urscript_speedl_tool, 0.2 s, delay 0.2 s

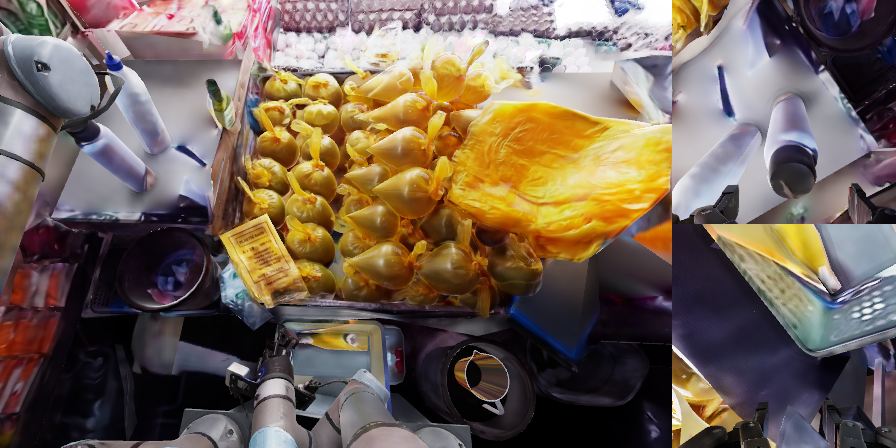R -181 802 32, -20 74 64, -64 39 -66, 46. L -533 432 417, -31 91 26, -66 -1 -75, 88. Camera 821, -4 92 38, 100 4 0

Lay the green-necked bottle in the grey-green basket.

speedl(in_tool([-0.041, 0.012, -0.034, -0.08, -0.10, 0.15]), a=5) # right
rq_move(121) # right
speedl(in_tool([0.000, 0.000, 0.000, 0.00, 0.00, 0.00]), a=5) # left
rq_move(0) # left
